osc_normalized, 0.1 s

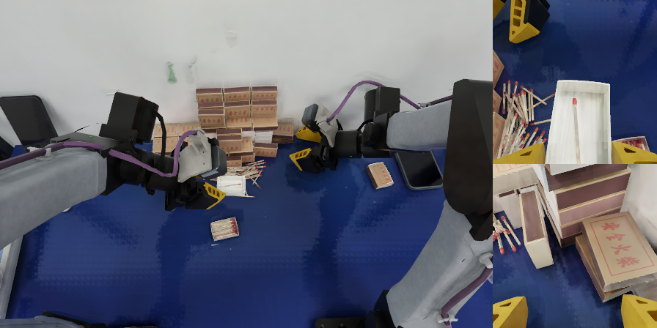R 375 -141 25, 30 81 -51, 94 -35 -2, 52. L 257 29 95, 4 -81 -58, -100 -6 2, 32. Camera 30 -2 604, 46 -4 -89, -4 -100 2

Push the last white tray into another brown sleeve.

[0.000, -0.002, 0.000, 0.000, 0.000, 0.000, -0.12, 0.000, 0.000, 0.000, 0.000, 0.000, 0.000, 0.44]
